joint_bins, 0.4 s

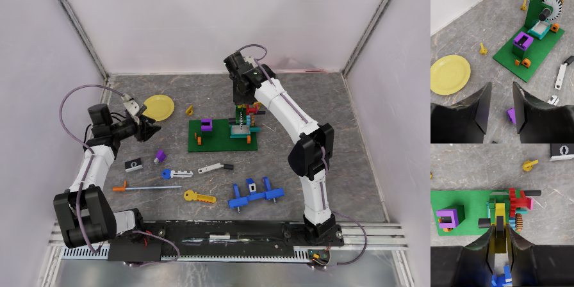R joints 32 122 125 -62 18 27, 436 -66 195, 56 1 -83, 2 -100 1, 16. L joints 13 73 45 -6 57 30, 344 247 188, 63 -72 -30, -76 -66 -1, 32. Camera -160 0 962, 48 4 -88, 2 -100 -3

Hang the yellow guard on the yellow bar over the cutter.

128 127 122 133 128 128 0 128 128 128 128 128 128 95
